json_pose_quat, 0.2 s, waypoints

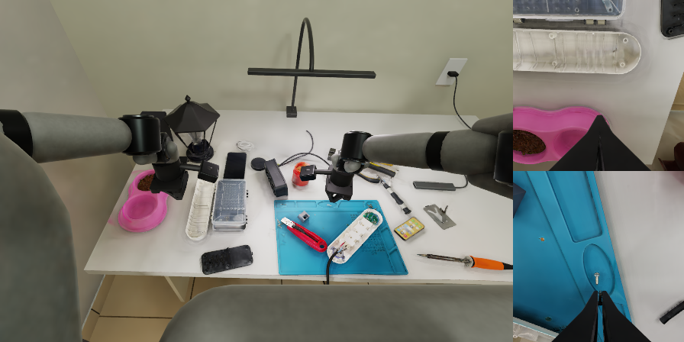R 519 -175 36, 1 -1 -100, 97 -26 1, 4. L 451 249 134, 0 0 -100, -100 -1 0, 0. Base. Camera 61 60 639, 69 -1 -73, 0 -100 1
{"right": {"position": [0.519, -0.175, 0.036], "rotation": [0.005, 0.794, 0.608, 0.001], "gripper": 0.004}, "left": {"position": [0.451, 0.249, 0.134], "rotation": [0.001, 0.712, -0.703, 0.001], "gripper": 0.000}, "base": [0.000, 0.000, 0.000]}

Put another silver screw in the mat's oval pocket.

{"right": {"position": [0.520, -0.176, 0.030], "gripper": 0.000}}
